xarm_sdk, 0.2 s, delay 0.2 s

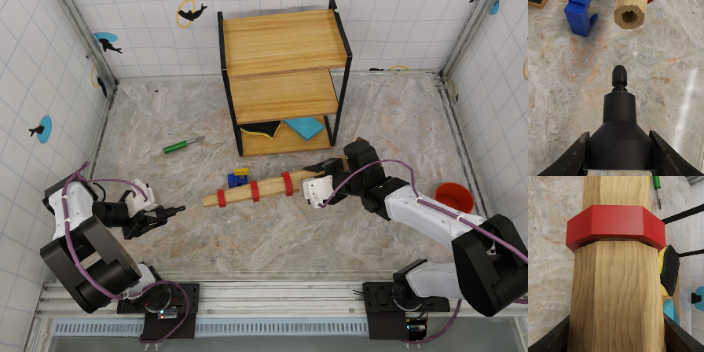R 277 -80 124, 43 68 -59, 69 17 70, 54. L 181 297 121, 27 -68 -69, -92 -39 3, 40. Camera -179 5 951, 49 3 -87, 0 -100 -4
right.set_servo_cartesian([276.5, -80.1, 123.6, 129.8, -23.7, 129.2])
right.set_gripper_position(475)
left.set_servo_cartesian([181.2, 297.2, 121.4, 177.6, -46.5, -65.2])
left.set_gripper_position(353)

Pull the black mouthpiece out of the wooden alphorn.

right.set_servo_cartesian([273.7, -80.4, 122.1, 130.1, -23.5, 129.2])
right.set_gripper_position(366)
left.set_servo_cartesian([181.8, 305.8, 119.7, 177.0, -44.4, -65.4])
left.set_gripper_position(263)
